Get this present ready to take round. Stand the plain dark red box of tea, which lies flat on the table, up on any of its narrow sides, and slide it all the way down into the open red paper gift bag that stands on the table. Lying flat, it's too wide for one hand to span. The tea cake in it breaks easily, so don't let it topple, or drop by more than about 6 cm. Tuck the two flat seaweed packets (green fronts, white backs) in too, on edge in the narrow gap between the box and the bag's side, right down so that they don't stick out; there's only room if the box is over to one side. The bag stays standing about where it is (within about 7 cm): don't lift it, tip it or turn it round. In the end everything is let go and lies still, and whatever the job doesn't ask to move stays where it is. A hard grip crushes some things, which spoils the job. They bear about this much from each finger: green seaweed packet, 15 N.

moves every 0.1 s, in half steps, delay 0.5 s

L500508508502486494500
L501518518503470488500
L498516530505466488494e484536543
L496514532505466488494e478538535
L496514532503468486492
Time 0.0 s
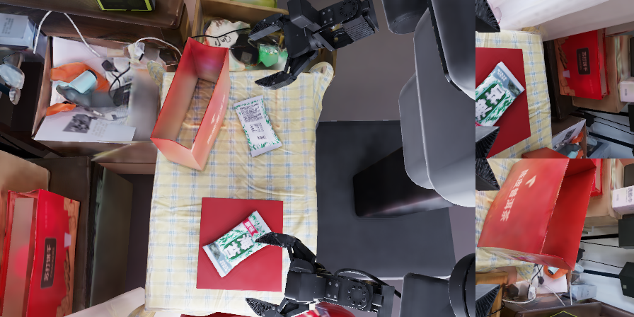C577 R502701354418557491489500599108e634630367 L502704242421559514517499598109e630632219

L496514532505468488495
L494514530505466488495e471536560
L497520528505466486500e462538532
L494516530503472488495
L495514524503476490500
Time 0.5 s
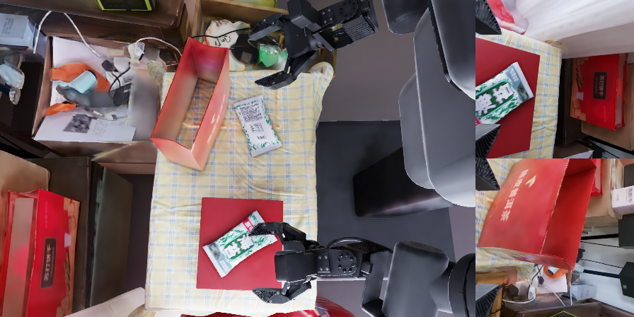C577 R502701354418557491489500599108e634630367 L504709245427569494489498599104e627638229

L495510522504480494500e466526498
L495506512502490498500e477518481
L497506512502492496500
L500508508500486494500
L499510516502484494500e472520501
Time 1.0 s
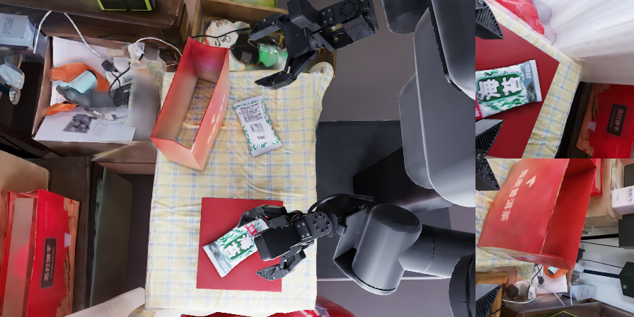C577 R502701354418557491489500599108e634630367 L504713251441577476460498592097e620647242

L499510516502486494500e468522492
L495506512502492496500
L496502506
Le493504490
Le495504488
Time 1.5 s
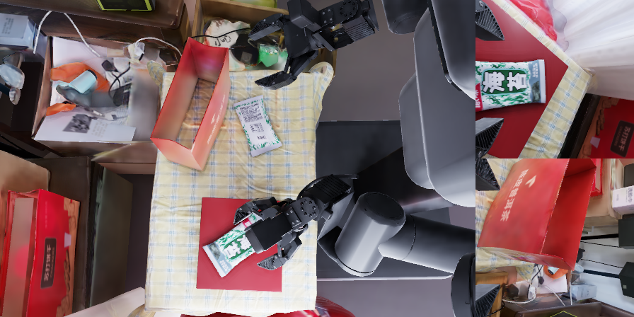C577 R502701354418557491489500599108e634630367 L504716253449580469447499585095e614651243

hold
hold
hold
L496518498
L492530496
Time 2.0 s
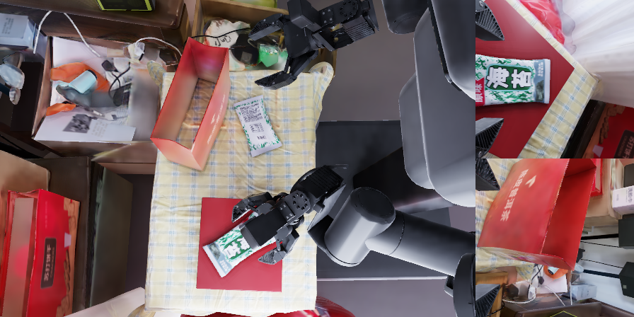C577 R502701354418557491489500599108e634630367 L504717255453582467443500582095e610654241

L494528492e478512467
L493522490e476512455
L494518494
L496516498
L496516496e478508469
L496514496500498500500e474508459
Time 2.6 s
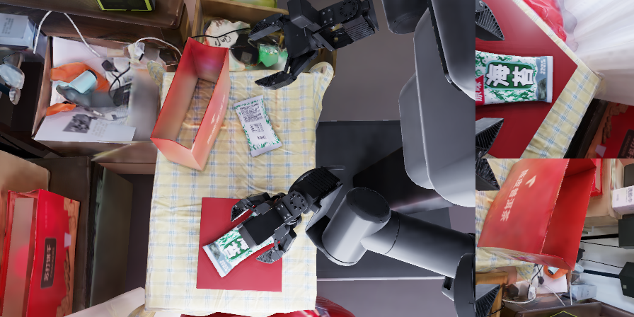C577 R502701354418557491489500599108e634630367 L503720255453582468443500582095e609655240

L496512496
L498512500
L500510500
L500504500500500500495e487502481
L500500500500500500495e489502479
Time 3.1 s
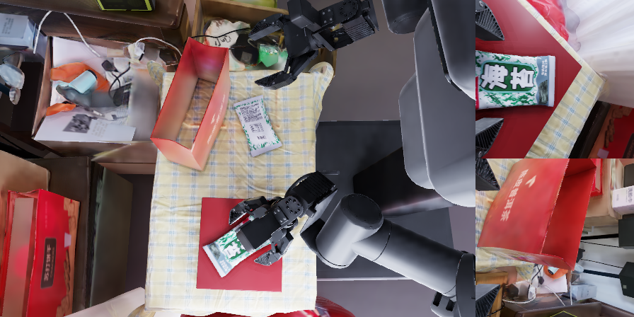C577 R502701354418557491489500599108e634630367 L502725253453582467442500582095e605656233

L498500498498500500491
L500500500500500500491
L500500498500500500491
L502502498500500500491
L502502498500500500491
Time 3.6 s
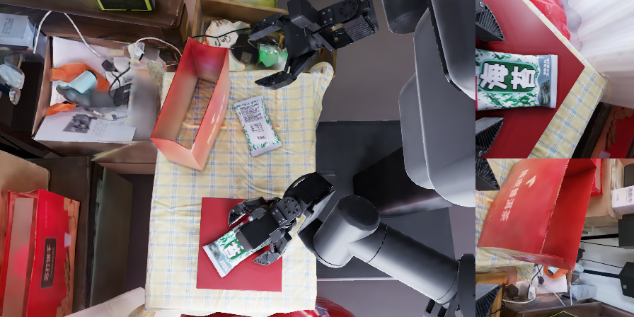C577 R502701354418557491489500599108e634630367 L502727254454582467442500582093e602657229

L502504498500500500491
L504504500500500500491
L504506500500500498491
L504506500500502498491
L504508500500502498491
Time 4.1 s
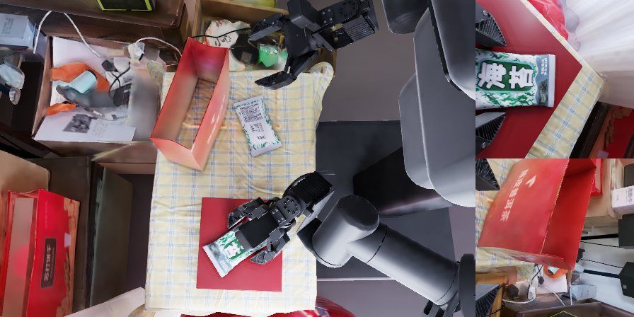C577 R502701354418557491489500599108e634630367 L501726253453582467442500582083e601657228

L504508502502500498491
L504508500502500498491
L506508500500500498495
L506508500500500498491
L506508500500500498495
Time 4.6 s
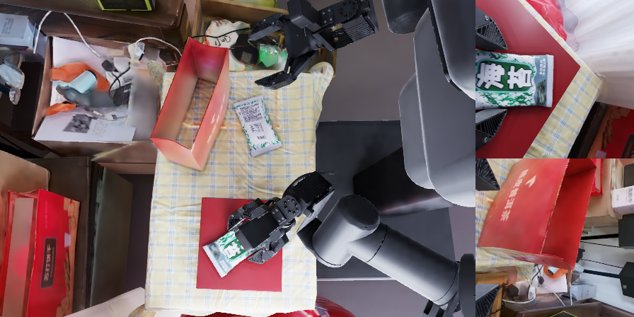C577 R502701354418557491489500599108e634630367 L501726253453581466442500581076e601657228

L506510500500502498491
L506510500500502498495
L506510502502500498495
L506510502502500498495
L506510500500502498506
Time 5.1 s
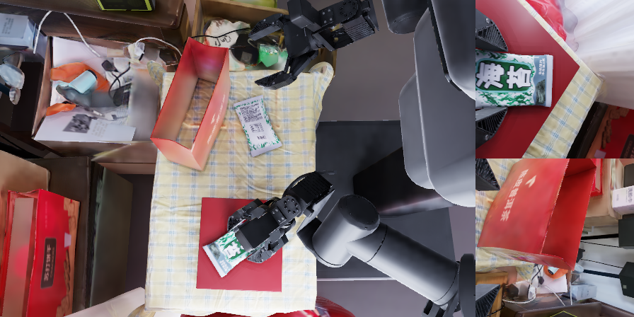C577 R502701354418557491489500599108e634630367 L501726253452581466442500581072e601657228

L506510500
L506510502
L506510502
L506510500
L506510500
L506510502
L508488506502514496500
L510466507502528496500
Re492494542 L513470511500534500500
Re489492555 L515486515500536502500
R502502496 L523498523500538498500
L521498525500538500500
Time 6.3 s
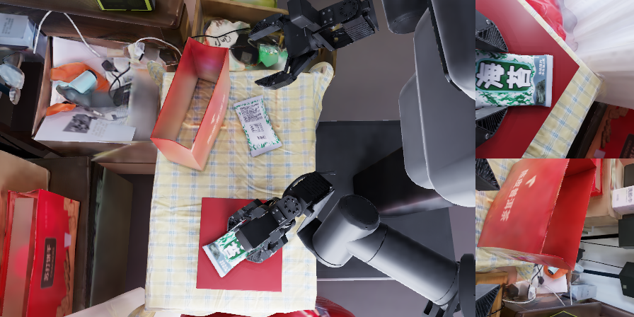C577 R502701354418557491489500599108e634630367 L501725254452581467444500583071e601657227

Re488494541 L519498525500538500500
Re487492549 L523500523498538498500
L521498523500538500500
L517496523500538502500
L517496521498538500500
